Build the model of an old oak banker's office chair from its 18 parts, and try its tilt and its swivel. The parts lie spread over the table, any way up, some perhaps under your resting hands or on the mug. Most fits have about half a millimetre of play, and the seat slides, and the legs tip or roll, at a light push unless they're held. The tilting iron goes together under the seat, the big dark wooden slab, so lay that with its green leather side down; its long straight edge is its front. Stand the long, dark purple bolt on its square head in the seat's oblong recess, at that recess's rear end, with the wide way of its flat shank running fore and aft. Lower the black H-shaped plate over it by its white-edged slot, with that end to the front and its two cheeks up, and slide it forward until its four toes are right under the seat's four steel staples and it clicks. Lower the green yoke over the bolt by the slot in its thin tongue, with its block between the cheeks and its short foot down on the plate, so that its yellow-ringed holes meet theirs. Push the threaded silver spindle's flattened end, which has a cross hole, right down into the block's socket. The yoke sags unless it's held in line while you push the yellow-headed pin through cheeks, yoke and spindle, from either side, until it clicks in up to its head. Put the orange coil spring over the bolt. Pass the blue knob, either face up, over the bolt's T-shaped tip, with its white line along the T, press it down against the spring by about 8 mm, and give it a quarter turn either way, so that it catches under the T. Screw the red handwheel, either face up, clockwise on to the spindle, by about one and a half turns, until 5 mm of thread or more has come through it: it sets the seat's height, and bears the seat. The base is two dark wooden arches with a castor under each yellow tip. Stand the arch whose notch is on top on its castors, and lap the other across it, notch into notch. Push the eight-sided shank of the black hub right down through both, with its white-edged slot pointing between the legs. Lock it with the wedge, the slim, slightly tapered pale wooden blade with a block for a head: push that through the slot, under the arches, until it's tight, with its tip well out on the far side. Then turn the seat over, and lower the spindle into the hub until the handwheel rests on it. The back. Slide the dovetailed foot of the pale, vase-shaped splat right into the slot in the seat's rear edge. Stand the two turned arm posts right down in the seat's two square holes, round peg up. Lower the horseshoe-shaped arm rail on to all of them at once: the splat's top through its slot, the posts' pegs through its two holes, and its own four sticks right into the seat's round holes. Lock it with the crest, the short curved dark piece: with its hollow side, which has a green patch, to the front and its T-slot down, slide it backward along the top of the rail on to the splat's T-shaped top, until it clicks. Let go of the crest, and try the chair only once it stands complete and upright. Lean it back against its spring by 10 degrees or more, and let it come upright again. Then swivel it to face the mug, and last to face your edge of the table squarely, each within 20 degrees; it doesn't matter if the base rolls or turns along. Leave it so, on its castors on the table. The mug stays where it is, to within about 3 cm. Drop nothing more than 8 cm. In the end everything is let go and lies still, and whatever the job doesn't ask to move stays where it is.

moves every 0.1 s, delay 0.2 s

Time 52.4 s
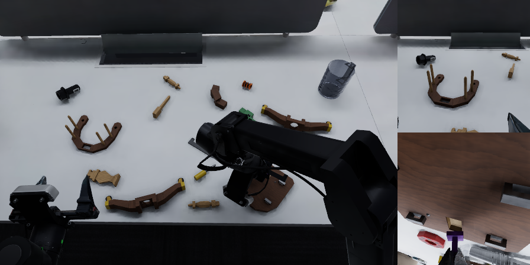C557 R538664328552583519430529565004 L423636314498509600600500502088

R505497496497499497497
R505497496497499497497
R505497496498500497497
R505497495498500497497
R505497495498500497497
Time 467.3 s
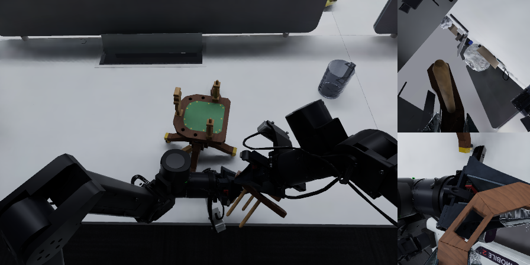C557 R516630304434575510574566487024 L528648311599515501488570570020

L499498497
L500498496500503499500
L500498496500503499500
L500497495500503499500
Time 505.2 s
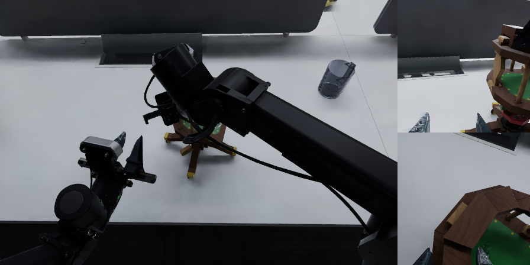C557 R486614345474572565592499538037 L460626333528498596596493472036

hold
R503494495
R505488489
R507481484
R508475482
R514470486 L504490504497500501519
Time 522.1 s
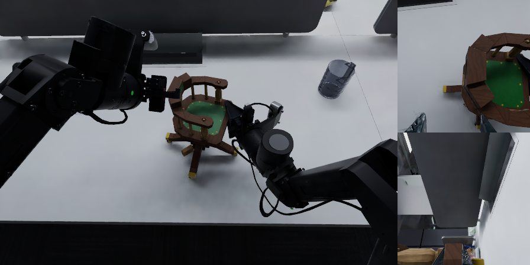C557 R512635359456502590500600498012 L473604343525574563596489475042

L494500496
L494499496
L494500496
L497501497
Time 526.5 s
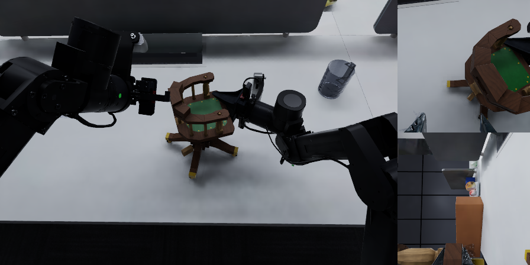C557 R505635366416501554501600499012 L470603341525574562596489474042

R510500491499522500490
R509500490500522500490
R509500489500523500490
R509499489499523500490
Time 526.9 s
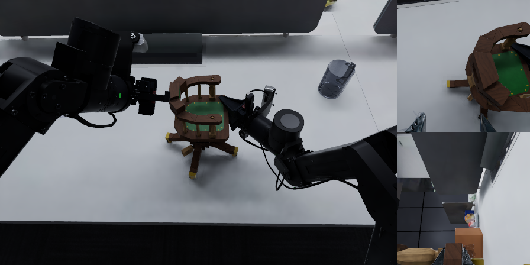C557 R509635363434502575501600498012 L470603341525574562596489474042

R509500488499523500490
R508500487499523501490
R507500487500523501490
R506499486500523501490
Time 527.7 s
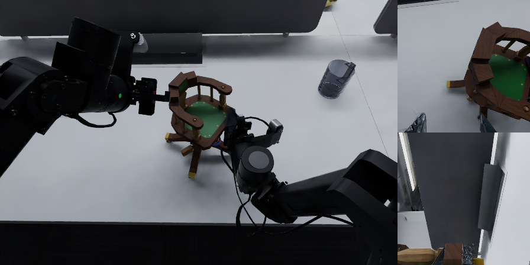C557 R514635354487503599500600497012 L470603341525574562596489474042

R501499492500512501490
R501499492500512500490
R500499492500513500490
R500499494500509500490
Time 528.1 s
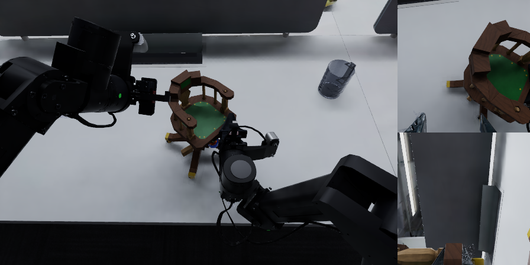C557 R514635350506503600499600497012 L470603341525574562596489474042

R500499495500508500490
R500499495500508500490
R500499496500506500490
R500499498
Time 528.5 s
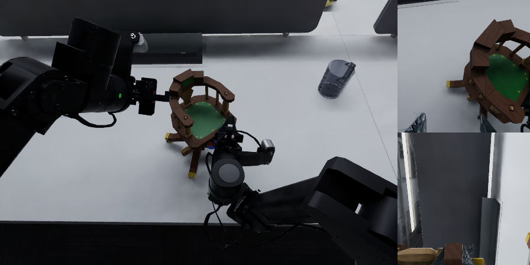C557 R514635348517502598499600498012 L470603341525574562596489474042

hold
hold
hold
R500499499500500500524
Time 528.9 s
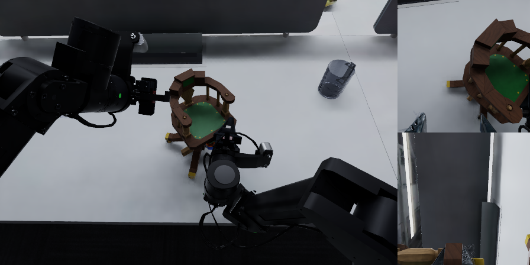C557 R514635348521502598499600498012 L470603341525574562596489474042

R500499500500500500524
R500499500500500500519
hold
hold
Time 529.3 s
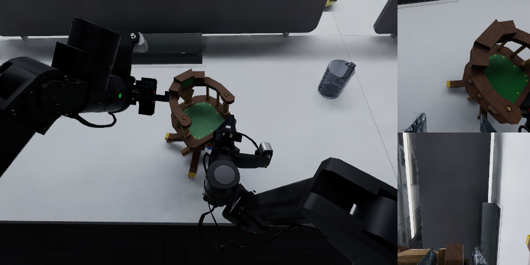C557 R514635347521502598499600498033 L470603341525574562596489474042

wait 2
R498500491
R495500482
R494500475
R494500473
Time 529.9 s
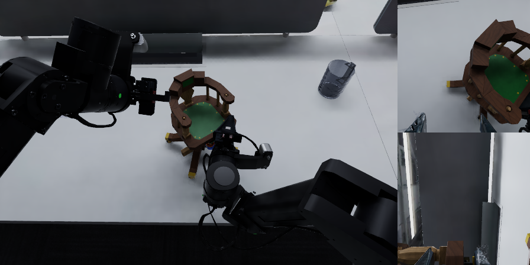C557 R514635346521502598499600498035 L470603341525574562596489474042

R497500476
R499500480
R502499490500494500500
R502499497501487499500
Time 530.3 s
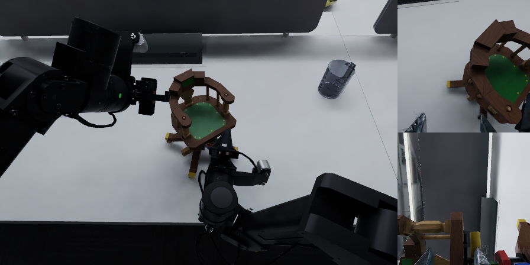C557 R512635336520502598499600498035 L470603341525574562596489474042

R500500502502475499500
R499500504502467499500
R498498504502461500500
R495498503501458501500
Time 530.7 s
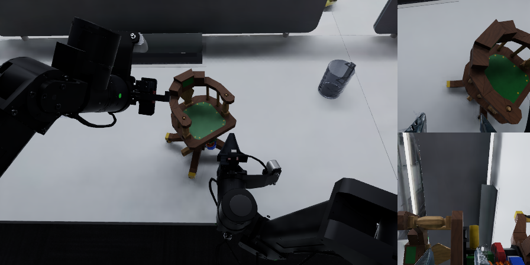C557 R514635335502501600500600499035 L470603341525574562596489474042

R494499501500458501500
R494500499499459500500
R494502497498465500500
R495503495498471500500
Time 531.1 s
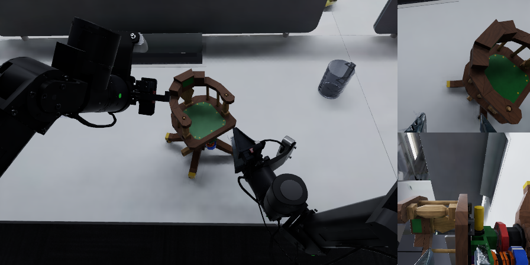C557 R515634337456500590499600500035 L470603341525574562596489474042

R496502496498479500500
R498501497498484500500
R498503497498491500500
R498503497499495500500
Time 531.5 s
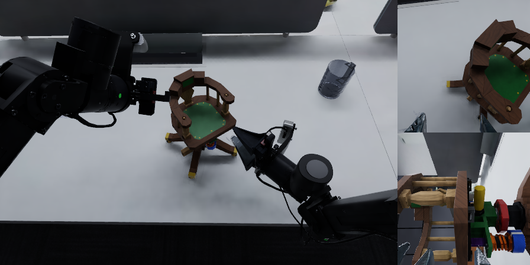C557 R515634337430502571500600497035 L470603341525574562596489474042

R498502499
hold
hold
hold
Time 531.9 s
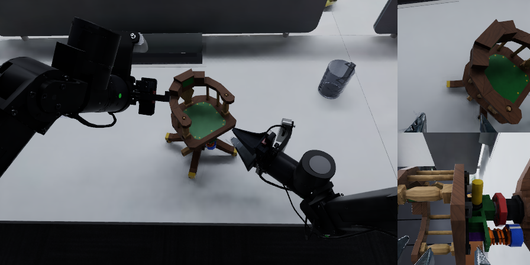C557 R515634336426502567500600496035 L470603341525574562596489474042

hold
hold
hold
hold
R495500505
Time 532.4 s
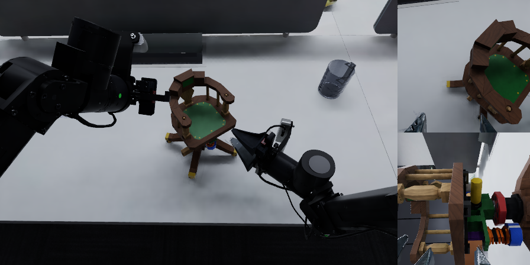C557 R514635336425503567500600496035 L470603341525574562596489474042

R491501510501501499500
R491501509
R493501508
R494502508
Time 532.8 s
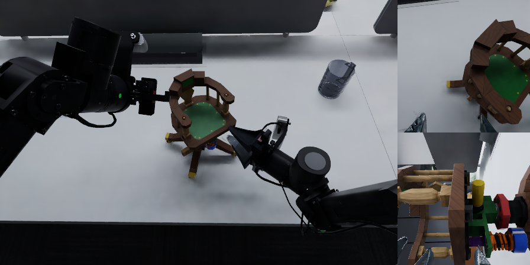C557 R512634338425502566500600497035 L470603341525574562596489474042

R494503507
R496503505
R496502505
R495502505
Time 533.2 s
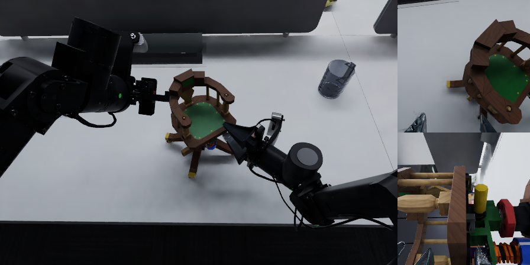C557 R509634341425502566500600497035 L470603341525574562596489474042

R495503506
R496503505
R498502503
R499502501
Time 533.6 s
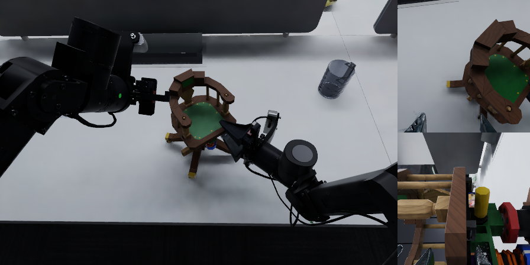C557 R508635342425502566500600497035 L470603341525574562596489474042

R500502501
R500502500
R500502500
R500502500
R501502501
R501502501
R501502500
R500502500
R500502500
R501502501
R501502501
R501503501
R501504501
R501503501
hold
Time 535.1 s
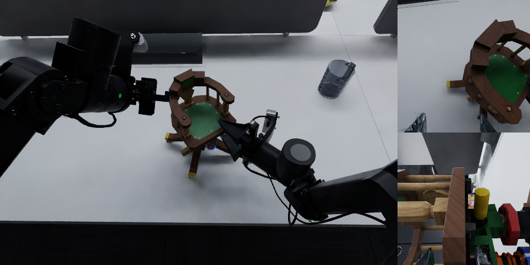C557 R507635343425502567500600497035 L470603341525574562596489474042

R500500500501501499465
R500500500501500499465
R501500501501501499479
R501501500500501499489
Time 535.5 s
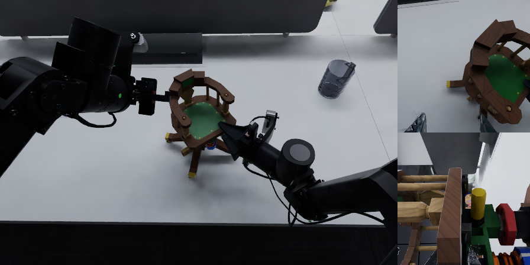C557 R507635343425502567500600497017 L470603341525574562596489474042

R501501500500501499489
R501501500500501499489
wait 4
R499501498500506500490
R498501496500512500490
R496501495499518500490
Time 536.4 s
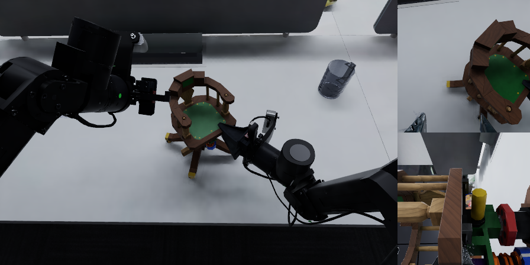C557 R507635343426502567501600497012 L470603341525574562596489474042

R495501494499522500490
R495501494499523501490
R495501494499524501490
R495501495499523501490
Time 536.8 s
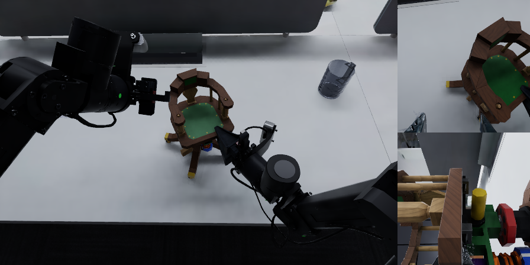C557 R505635340443503582500600497012 L470603341525574562596489474042

R495501496499522501490
R497501498499517501490
R498501498500513501490
R500501499500508500490
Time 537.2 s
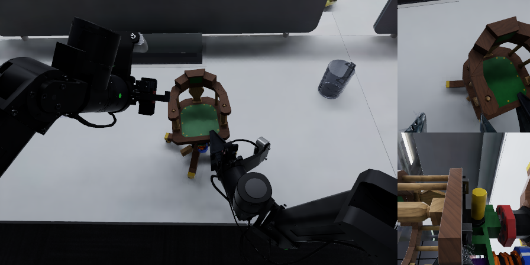C557 R502635338467503594499600497012 L470603341525574562596489474042

R501501500500504500490
R501501501
hold
hold
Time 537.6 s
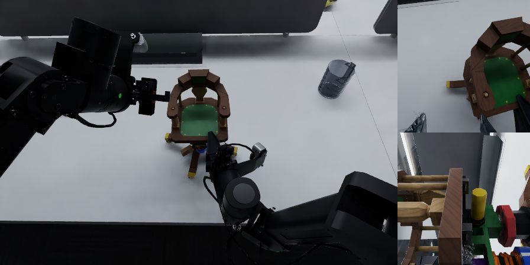C557 R501635337475503597499600497012 L470603341525574562596489474042

hold
R501501501500501500530
R501501501500501500530
R500500500500500500523
R499500500500499500506
hold
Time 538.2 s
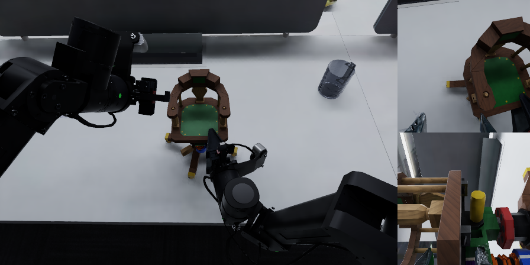C557 R502636338477503597499600497038 L470603341525574562596489474042

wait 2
R501499492
R503499483
R504498476
R505497474
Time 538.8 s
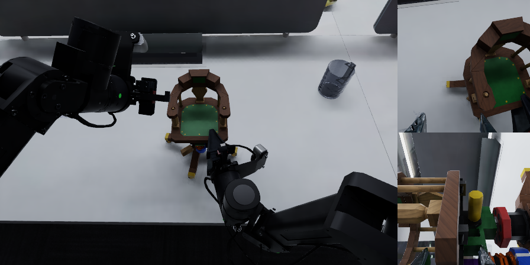C557 R502636336476503597500600496041 L470603341525574562596489474042

R506497474
R506497476
R504498484
R503499487
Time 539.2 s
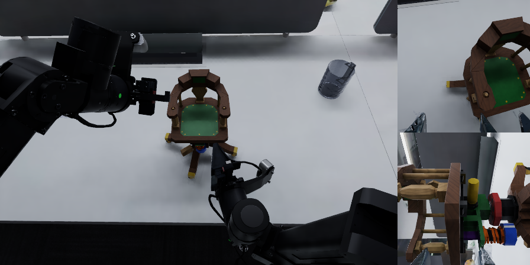C557 R504636326475503597500600497041 L470603341525574562596489474042

R503499487
R503498487
R503498489
R502499492
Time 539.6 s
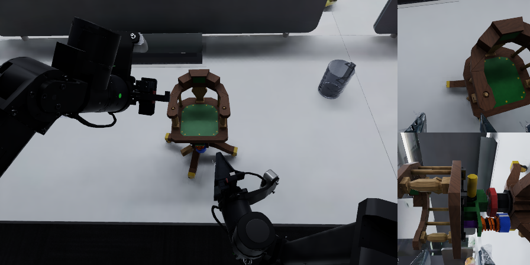C557 R505635321476503597500600497041 L470603341525574562596489474042

R502499493
R502499493
R502499492
R502499492
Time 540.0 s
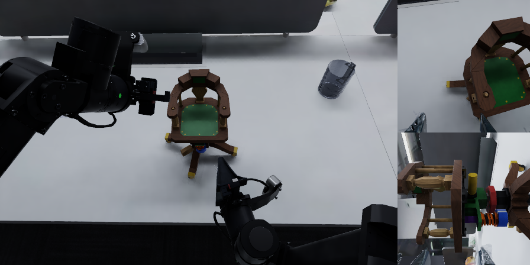C557 R506635318476503597499600497041 L470603341525574562596489474042

R501499495
R501500498
R500500499
hold
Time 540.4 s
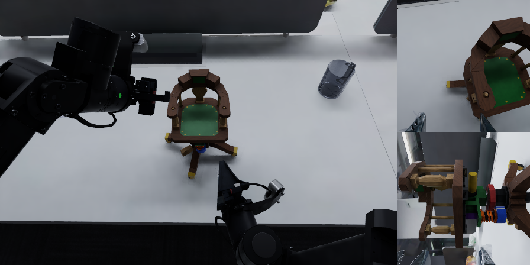C557 R507635316476502597499600497041 L470603341525574562596489474042

hold
hold
hold
hold
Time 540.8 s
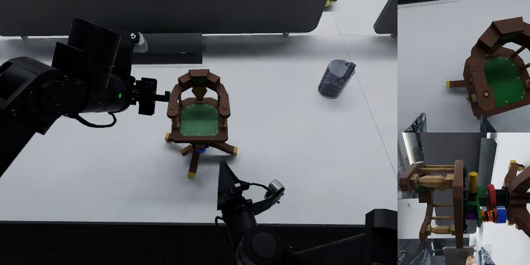C557 R507635316476502597499600497041 L470603341525574562596489474042

hold
hold
hold
hold
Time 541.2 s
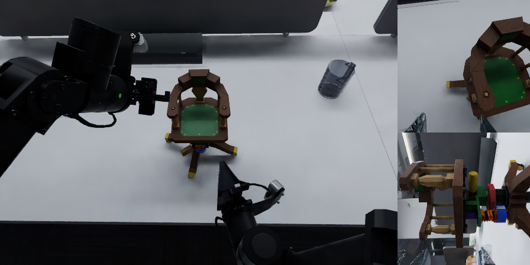C557 R507635316476502597499600497041 L470603341525574562596489474042

hold
hold
hold
hold
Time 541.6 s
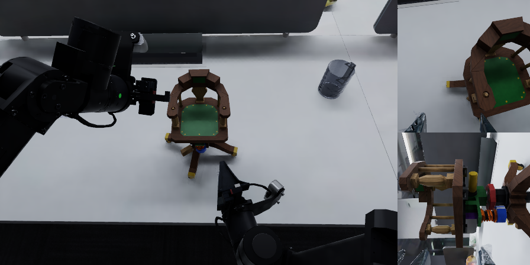C557 R507635316476502597499600497041 L470603341525574562596489474042

done
